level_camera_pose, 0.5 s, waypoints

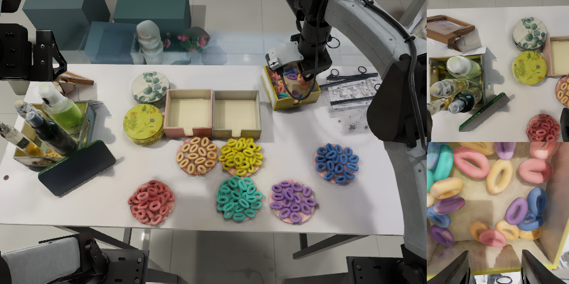R 219 617 494, 11 99 9, -21 -7 97, 40. L -291 354 305, 2 87 49, 100 0 -4, 98. Camera 679, -2 90 43, 100 2 0
R555654373511599509479493597040 L427588326502587549600500496098

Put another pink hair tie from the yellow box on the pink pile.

R556663373515599504478500598040
